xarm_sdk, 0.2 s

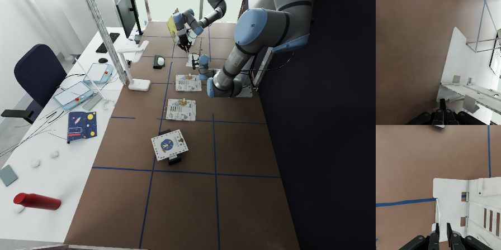R 434 -361 100, -27 2 -96, -96 8 27, 18. L 284 -250 16, -1 -70 -71, 16 -70 69, 0. Camera 375 1096 1008, 2 -55 -84, -100 -3 0
right.set_servo_cartesian([433.6, -361.1, 100.5, 164.3, -0.1, -95.0])
right.set_gripper_position(176)
left.set_servo_cartesian([284.2, -250.5, 16.0, 135.7, 7.0, 6.3])
left.set_gripper_position(1)

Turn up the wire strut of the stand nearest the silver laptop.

right.set_servo_cartesian([402.9, -357.9, 100.8, 164.3, 0.0, -95.0])
right.set_gripper_position(170)
left.set_servo_cartesian([285.0, -247.6, 12.2, 136.3, 6.9, 6.5])
left.set_gripper_position(0)
